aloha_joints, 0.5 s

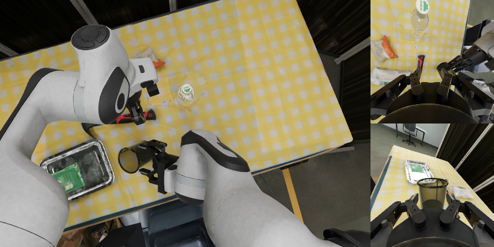R joints -36 7 63 -159 139 138 117, 354 33 117, 41 76 -51, 90 -23 37, 77. L joints -19 14 -6 -110 -7 113 18, 491 -7 224, -24 -3 -97, -97 -9 24, 58. Camera 324 -108 973, 13 -3 -99, -24 -97 0
[-0.329, 0.243, -0.105, -1.928, -0.118, 1.964, 0.309, 0.68, -0.629, 0.114, 1.103, -2.781, 2.430, 2.412, 2.047, 0.91]

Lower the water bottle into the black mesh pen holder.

[-0.406, 0.282, -0.133, -1.837, -0.066, 2.002, 0.191, 0.68, -0.464, 0.415, 0.984, -2.668, 2.588, 2.311, 1.903, 0.64]
